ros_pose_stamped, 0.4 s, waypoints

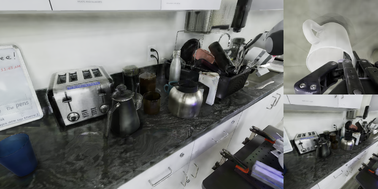R 537 -611 75, 31 -1 -95, 1 100 -1, 9. Camera 54 634 583, 75 -44 -50, -52 -85 -3
pose: {position: {x: 0.5368, y: -0.6112, z: 0.0750}, orientation: {x: 0.002, y: 0.987, z: -0.003, w: 0.159}}
gripper: {position: 0.0087}

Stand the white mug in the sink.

pose: {position: {x: 0.5386, y: -0.6145, z: 0.0607}, orientation: {x: 0.001, y: 0.987, z: -0.009, w: 0.161}}
gripper: {position: 0.0004}
